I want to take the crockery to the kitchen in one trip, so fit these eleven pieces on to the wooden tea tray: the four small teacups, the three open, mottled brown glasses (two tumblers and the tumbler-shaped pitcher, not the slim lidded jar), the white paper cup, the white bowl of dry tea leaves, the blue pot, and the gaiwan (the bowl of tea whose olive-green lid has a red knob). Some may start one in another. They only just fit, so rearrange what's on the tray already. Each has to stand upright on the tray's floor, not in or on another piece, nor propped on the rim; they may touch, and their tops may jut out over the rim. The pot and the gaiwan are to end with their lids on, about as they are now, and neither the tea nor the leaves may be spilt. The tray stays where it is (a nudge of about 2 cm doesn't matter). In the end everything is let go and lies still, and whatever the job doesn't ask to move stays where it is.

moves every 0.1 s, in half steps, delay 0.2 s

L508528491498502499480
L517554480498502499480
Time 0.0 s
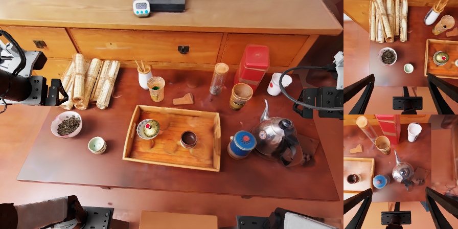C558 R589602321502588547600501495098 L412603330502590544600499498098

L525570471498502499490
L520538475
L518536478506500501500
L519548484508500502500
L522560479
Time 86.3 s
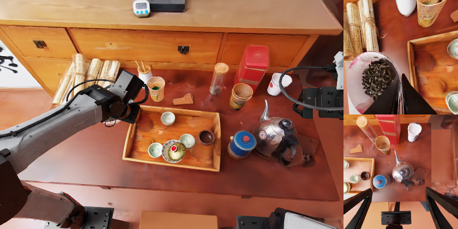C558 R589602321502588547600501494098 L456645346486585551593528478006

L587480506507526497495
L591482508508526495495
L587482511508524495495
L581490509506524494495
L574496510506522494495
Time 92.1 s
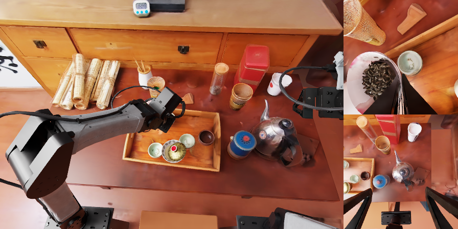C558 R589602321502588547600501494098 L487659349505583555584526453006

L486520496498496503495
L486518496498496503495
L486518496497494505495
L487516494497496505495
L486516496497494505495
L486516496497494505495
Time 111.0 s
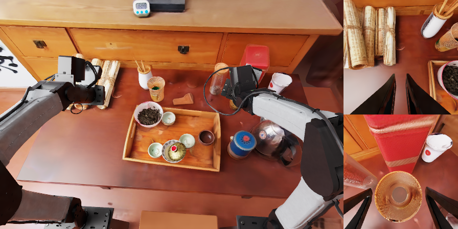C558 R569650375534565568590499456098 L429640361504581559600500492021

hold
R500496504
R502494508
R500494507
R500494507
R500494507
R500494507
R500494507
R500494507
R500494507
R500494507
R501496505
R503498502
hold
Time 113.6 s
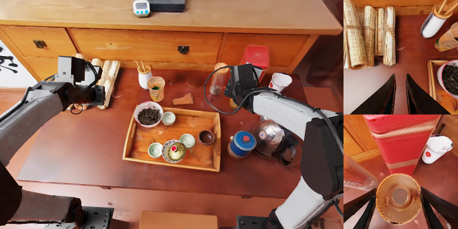C558 R569649376534564568590499456076 L429640361504581559600500492021

R496500500500498500495
R496500500500498500495
R494468510505498503495
R491434523511498505505
R492424521512500503500
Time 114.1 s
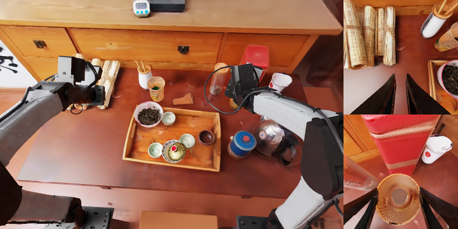C558 R569649375534565568590499456076 L429640361504581559600500492021

R495414523517502503500
R498416515515502502500
R500420507513502501500
R501418505515502502500
R501416503515502502500
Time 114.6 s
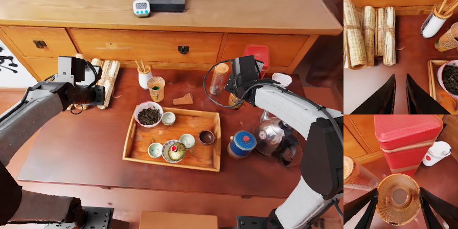C558 R568643377533567567590499457076 L429640361504581559600500492021

R503416499513502501500
R503412499515502502500
R504414498515502502500
R505420491513502501500
R504426493513502501500
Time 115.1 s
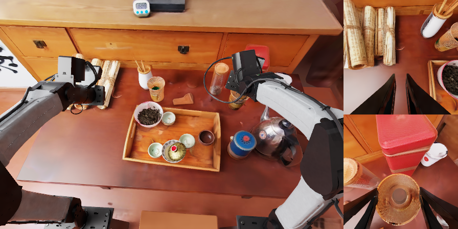C558 R568640376533569565591497458076 L429640361504581559600500492021

R504432498516502500500
R504434500516502500500
R504436500516502500500
R504436500516502500500
R504436500516502500500
R504436500518502501500
R504436500518502501500
R504442500516502500500
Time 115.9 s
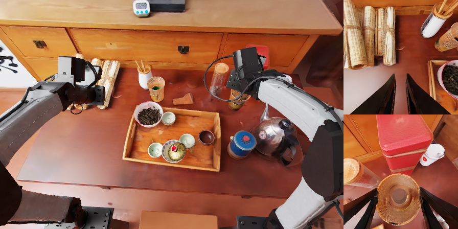C558 R568638376533569564591497458076 L429640361504581559600500492021

R503454502512502500500
R503460502512504500500
R503460502512504500500
R503462502512504500500
R503462502512504500500
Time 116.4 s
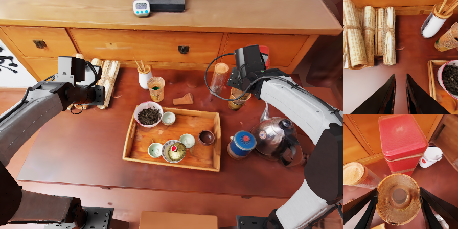C558 R568635375532568566591498458076 L429640361504581559600500492021

R503462502512504500500
R503462502512504500500
R503462502512504500500
R503464502510504499500
R503468502509502501500
R502482501506502501500
R500494500
hold
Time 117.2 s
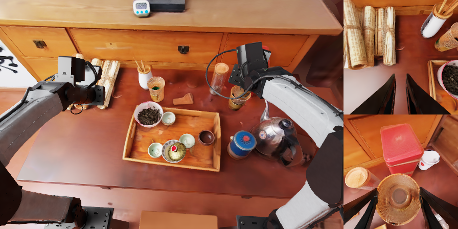C558 R569631376533565568590499457076 L429640361504581559600500492021

hold
R497466501504500500500
R496430502
R476422490504490500500
R454430479506482501500
R434464462500472500500
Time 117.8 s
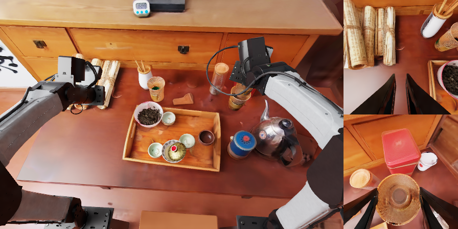C558 R569623376533565569590500457076 L429640361504581559600500492021

R412490456497462498500
R414508457492460498500
R416530454489458495500
R413542454489456495500
R418546457489458495500
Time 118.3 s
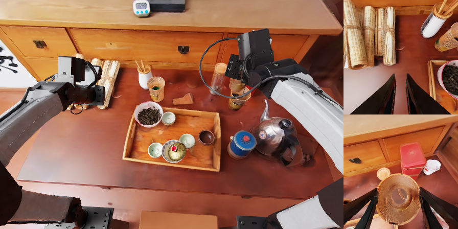C558 R556613369520561577596502474076 L429640361504581559600500492021

R415542455489456495500
R414538452490456497500
R419536456490458497500
R416538454490456497500
R412538451490456497500
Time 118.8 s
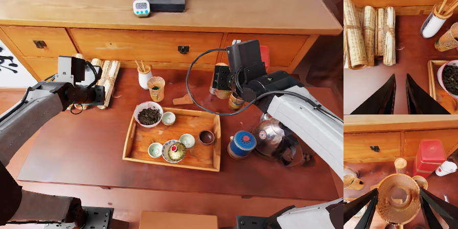C558 R541614361502561579600501497076 L429640361504581559600500492021

R417540452490458497500
R414540452490456497500
R414540450491454495500
R420540451491458495500
R416540449491456495500
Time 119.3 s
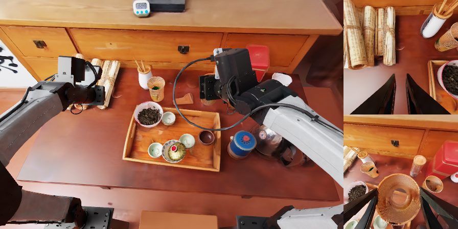C558 R527614354484561577598500520076 L429640361504581559600500492021

R415538448493454496500
R421538449493458496500
R418540446491456495500
R415540444491454495500
R422540448491458495500
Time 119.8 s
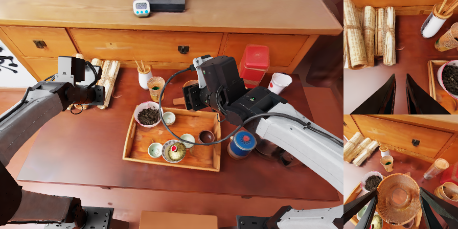C558 R513615347468561572591499541076 L429640361504581559600500492021

R417546447491456495500
R413550447491454495500
R417554452491456495500
R425572457490460494500
R437584464488466493500
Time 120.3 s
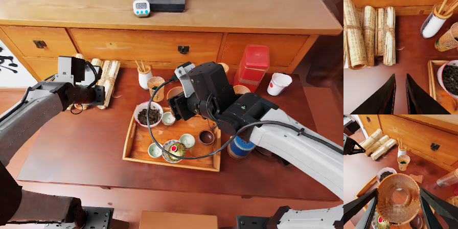C558 R500614339453560564580498560076 L429640361504581559600500492021

R448590466489472491500
R463590468486476489500
R471590478486482489500
R476586485486486492500
R478586486488488493500
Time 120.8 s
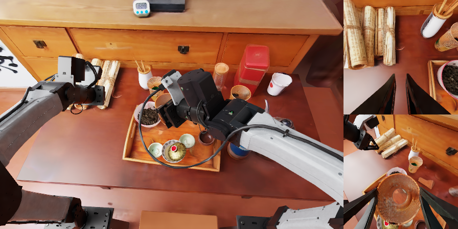C558 R493618337446559559573498569076 L429640361504581559600500492021

R479588485486488492500
R482586484487488490500
R482584484487488490500
R482584484487488490500
R483580482486488492500
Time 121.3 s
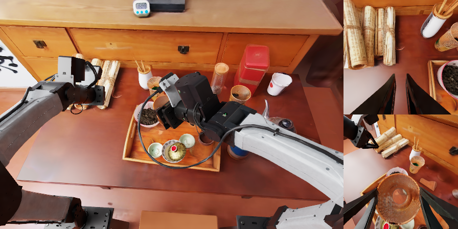C558 R491622338445559559572498569076 L429640361504581559600500492021

R485576482486488492500
R486570480486488492500
R486568480486490492500
R486568480486490492500
R488566481486490492500
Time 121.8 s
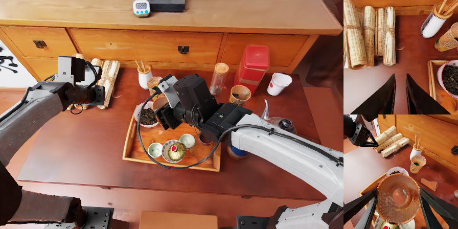C558 R490623338445559559572498569076 L429640361504581559600500492021

R489566479486490492500
R489566479488490493500
R488566481488490493500
R489564479486490492500
R489564479486490492500
R489562479486490492500
R489562479486490492500
R489562479486490492500
R489562479486490492500
R489562479486490492500
R491558480489490491500
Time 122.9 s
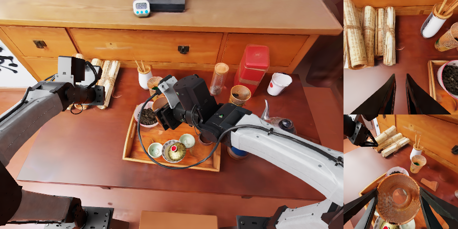C558 R490624338445559559572498570076 L429640361504581559600500492021

R492540486492492493500
R494516491497496498500
R496504495
R498502496
R498502496
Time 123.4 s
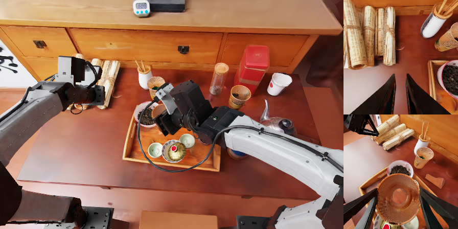C558 R489631336445564554569499572076 L429640361504581559600500492021

R499502497
R499502497
R499502497
R499502497
R499516495
R497530493
R497538493
R498536496
R498536499
R499536502
R500534500
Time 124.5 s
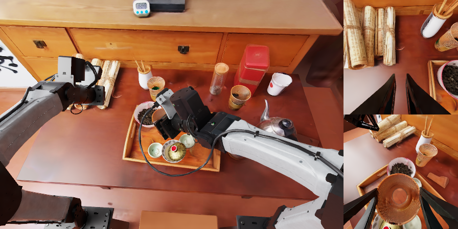C558 R489637335445564553569499573076 L429640361504581559600500492021

R500534500
R500534500
R499534502
R500526500
R500524500
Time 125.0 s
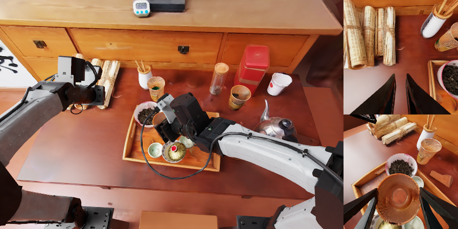C558 R489643335445564553569499573076 L429640361504581559600500492021

R500520500
R497522501
R500520500
R500520500
R497520501
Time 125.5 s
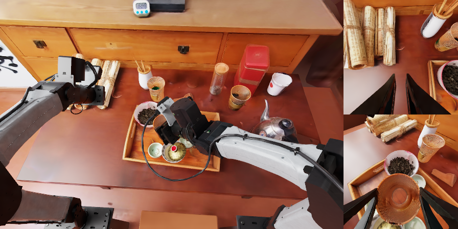C558 R489647335445564553569499573076 L429640361504581559600500492021

R497518501
R500516500
R500510500
R497506501
R499506502
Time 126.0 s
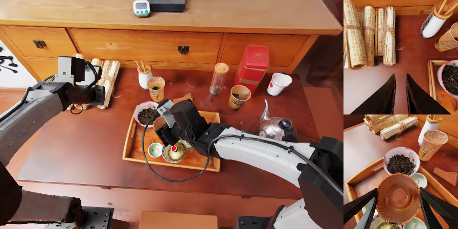C558 R489649335445564553569499573076 L429640361504581559600500492021

R499506502
R499506502
R499506502
R500506500
R500506500
R500506500
R500506500
R500506500
R500506500
R500504500
R501504498
R501506498
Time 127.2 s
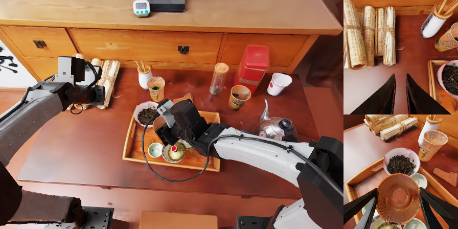C558 R488649336445564553569499573076 L429640361504581559600500492021

R501504498
R501504498
R501504498
R501504498
R501504498
R501504498
R501504498
R501504498
R501504498
R501504498500500500514
R501504498500500500514
R501506498498500499509
R503506499
R503506499
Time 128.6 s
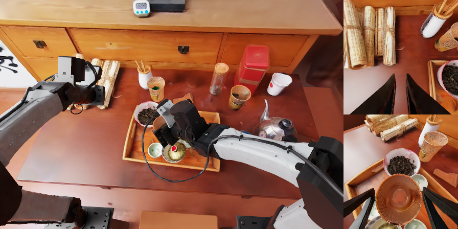C558 R488649336444563554569499573089 L429640361504581559600500492021

R503506499
R503506499
R503506499
R503504499
R503504499
R503504499
R503504499
R503504499
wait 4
R497470505503500502500 L522494514501502498540
R492440509506500506500 L545490525501506498540
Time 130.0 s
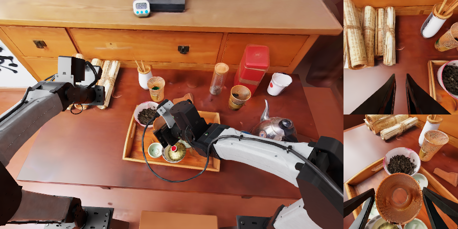C558 R488650335444564553569499573089 L429640361504581559600500492021

R485406517511500509500 L564484537503508499540
R478390524515500514500 L558486535500506500534
R487386525516502517500 L560490536498504499523
R502394520513504513500 L563490543497502501506
R507400519510504511500 L572488546500504500500
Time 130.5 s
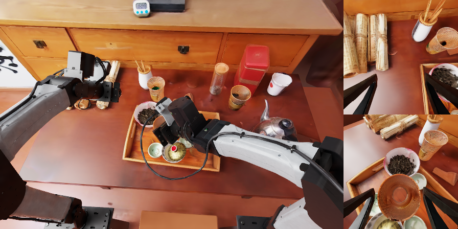C558 R488645336446566552569499573089 L438638365509580560599499486094

R526404530510510511500 L575490546
R546410540510516511500 L575490546499502502500
R556418543510518511500 L569492544
R559426545508518510500 L571494545499502502500
R565434544506520509500 L573496545499502502500
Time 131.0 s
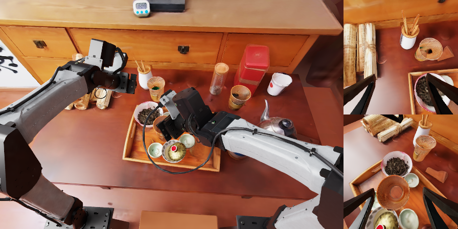C558 R495640338450568553573500569089 L454634373512580559598499481094

R561438542506518509500 L570498543
R564440541506518509500 L573504542499502502500
R567446541508520507500 L575510543499502502500
R562448537508518507500 L571512541499504502500
R566454538506520506500 L562528533
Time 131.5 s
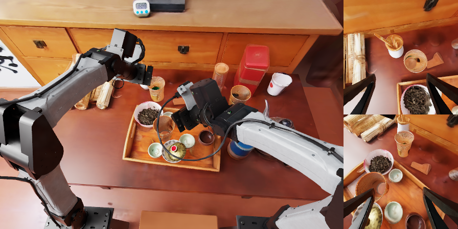C558 R509639345458571557581501559089 L468633381515579559597499477094

R575458539504520505500 L554538531496502502500
R565458535504518505500 L544538524
R565456535505518503500 L534552525
R567454536507518504500 L525560525
R559450538509516505500 L518556525
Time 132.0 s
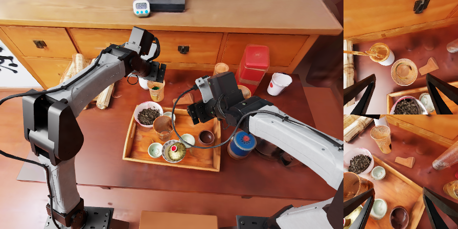C558 R523641350468575557588501548089 L477638386516580557597499474094

R563448543510518503500 L513546513
R566446545510518503500 L509536505
R558450543510516503500 L508528502
R563456543508518502500 L508528502
R566462545506518501500 L508530502
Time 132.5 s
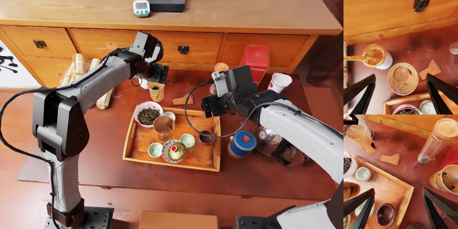C558 R537640355476577559594502535089 L478641389517580558597499474094

R560466544506516501500 L508528502
R564472546504516500500 L508528502
R569474544503516499500 L508530502
R559472541505514499500 L508530502
R561470542504514498500 L508528502
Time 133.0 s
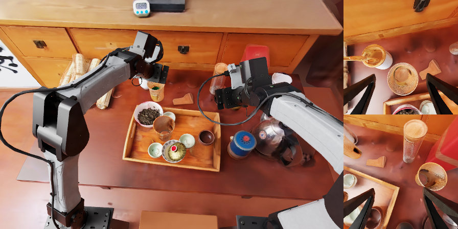C558 R550639361484579560597502523089 L478641389517580558597499474094

R566472545504516498500 L508530502
R560470544507514497500 L508530502
R562474540505514496500 L508530502
R557472537505512496500 L508530502
R560472539505514496500 L508530502
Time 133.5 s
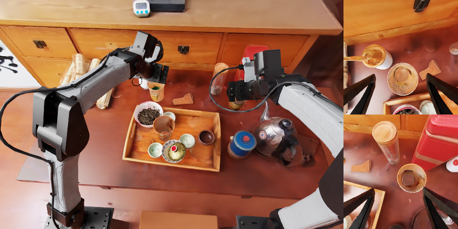C558 R561640366491581558599503513089 L478641389517579558597499474094

R552472534506512494500 L508524502
R544472531508510495500 L506510501
R537472527508508495500 L503498502
R537472525508508495500 L501492503
R535472524508506495500 L501492503
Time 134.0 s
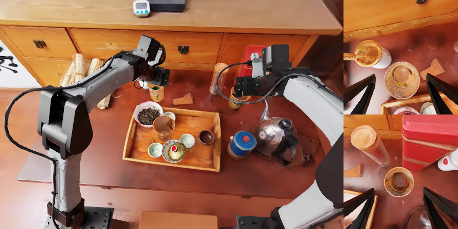C558 R569640370495582557600503506089 L479646389515581556597500475094

R533472522506506494500 L503492502
R533474522506506494500 L503492502
R532474524506506494500 L502492504
R529474522508506495500 L503492502
R525472520509506494500 L503492502
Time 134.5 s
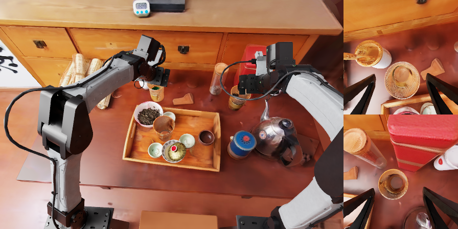C558 R572640372496583556600503503089 L479646389515581556597500475094

R522472518509504494500 L501492503
R520472517509504494500 L503492502
R517472518508504495500 L503492502
R517472518508504495500 L503492502
R517472518508504495500 L503492502
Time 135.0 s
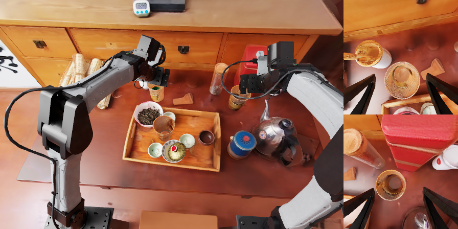C558 R573640372497583556600502502089 L479646389515581556597500475094

R518472516508504495500 L503492502
R518472516509504496500 L501492503
R518472516509504496500 L501492503
R518472516508504495500 L501494503
R517472515508502495500 L501494503
R518472516509504496500 L501494503
R518472516509504496500 L501494503
R517472515509502496500 L501492503
R517472515508502495500 L501494503
R517474515508502495500 L501494503
R517472515509502496500 L501494503
R517472515509502496500 L501494503
R517472515509502496500 L501494503
R517472515509502496500 L501494503
R517472515508502495500 L501494503
R517472515509502496500 L499496502
R516472517509502496500 L499496502
R516472517509502496500
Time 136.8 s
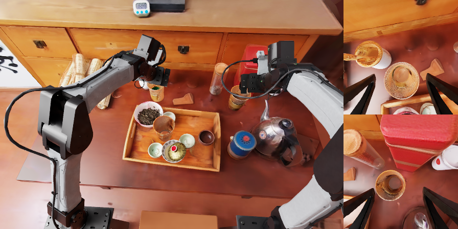C558 R574640372497583556600502502089 L479645389515581557597500475094

R516472517509502496500
R517472515509502496500 L503508499
R516472517509502496500 L503522499
R516472517509502496500 L502534497
R517472515508502495500 L497550486493500503500
R516474517508502495500 L494550482491500504500
R516472517509502496500 L493550484491500504500
R516472517509502496500 L495548485492500505500
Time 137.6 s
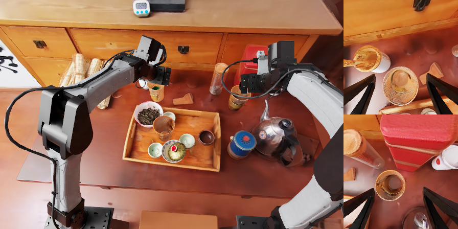C558 R574640372497583556600502502089 L480646391516579560597499475094

R517472515509502496500 L495552485492500505500
R516472517509502496500 L493548484491500504500
R514472516509502496500 L493548484491500504500
R515472514509502496500 L495550485491500504500
R514472516509502496500 L495552485491500504500
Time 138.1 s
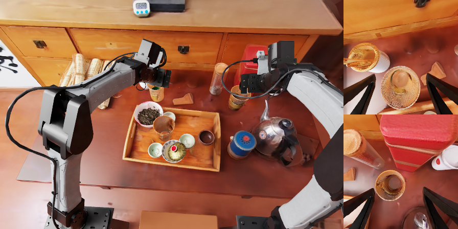C558 R574640372497583556600502502089 L480648391516578560597499475094

R514472516509502496500 L495548485491500504500
R516472517509502496500 L493544484491500504500
R516472517509502496500 L495538485492500505500
R514472516509502496500 L493536484492500505500
R515472514508502495500 L493536484491500504500
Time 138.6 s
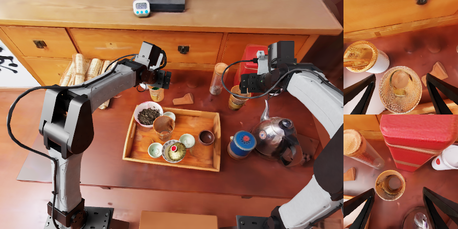C558 R574640372497583556600502502089 L481650391516578560597499475094

R516472517509502496500 L494536482491500504500
R516472517509502496500 L495534485491500504500
R514472516509502496500 L493536484491500504500
R514472516509502496500 L495534485491500504500
R514472516509502496500 L493534484491500504500
R516472517509502496500 L493534484491500504500
R514472516509502496500 L495534485491502504500
R515474514508502495500 L495534485491502504500
R512476514508502495500 L495534485492502505500
R512476514508502495500 L493534484491500504500
R513478513508502495500 L493534484491500504500
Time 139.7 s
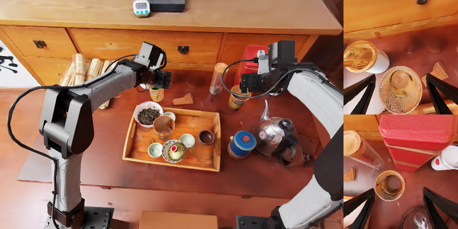C558 R574640373498583556600502501089 L481651391516578561597499475094

R513478513508502495500 L495534485492502505500
R512478512508502495500 L493534484491502504500
R512478512508502495500 L493534484491500504500
R512478512508502495500 L493534484492500505500
R512478512508502495500 L493534484492502505500
R512478512508502495500 L493534484491502504500
R511478513507502497500 L495532485491502504500
R511478513507502497500 L495532485492500505500
R510478511507500497500 L495532485493502503500
R509484508505500496500 L495532485491502504500
R509486508 L494542480491502504500
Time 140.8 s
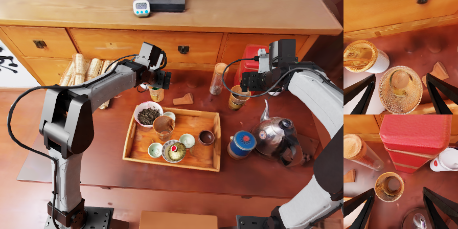C558 R574639373498582557600501501089 L481651391516578561597499476094

R509486508 L491546476491502504500
R509486508 L491552473491502504500
R509486508 L491542476491502504500
R509486508 L497518486493502503500
R509486508 L499500495
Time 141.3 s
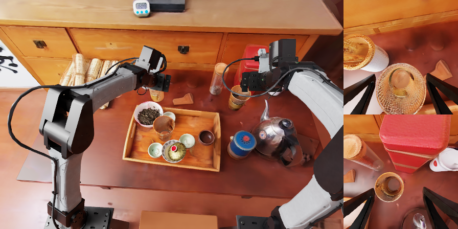C558 R575639373499582557600501501089 L480655390515579559597500476094

R509486508 L499498495
R508488507 L501496498
R504492505 L502504497
R501494503 L500508496
L500508496
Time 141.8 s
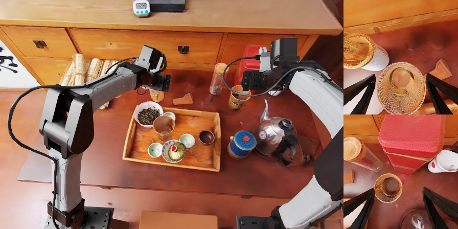C558 R576637374500581558600500501089 L480654390515579559597500476094

L500508496
L499508495
L499510495
L500508496
L500508496
L500508496
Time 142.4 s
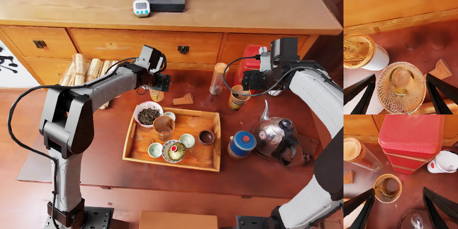C558 R576637374500581558600499501089 L480654389515580559597500476094

L500508496
L500508496
L500508496
L500508496
L502506497
L501506498
L501504498
L501504498
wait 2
L501502498500500500495
L501502498500500500495
L501502498498500499490
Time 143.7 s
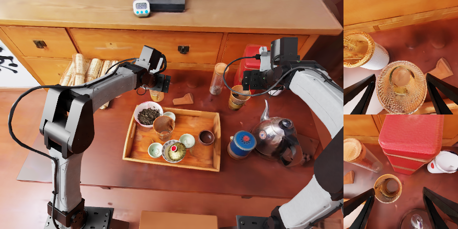C558 R576637374500581558600499501089 L480655389515580558597500476092

L501502498498500499490
L501502498500500500490
L503500499500500500490
L503500499500500500490
L500500500500500500490
